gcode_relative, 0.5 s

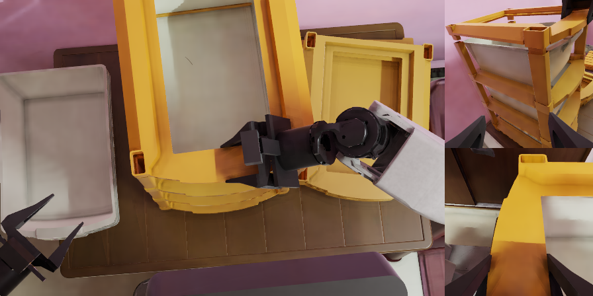R 334 3 492, -2 84 -55, 100 4 3, 49. L 284 263 461, 67 -73 -14, -74 -65 -18, 59. Camera 163 32 1482, 19 -2 -98, -9 -100 0

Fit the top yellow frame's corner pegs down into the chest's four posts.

T1 G91 G1 X0.8 Y-0.2 Z-2.8 A0.1 B-0.1 C-0.1 S5.6
T2 G91 G1 X0.0 Y0.0 Z0.0 A0.0 B0.0 C0.0 S59.6
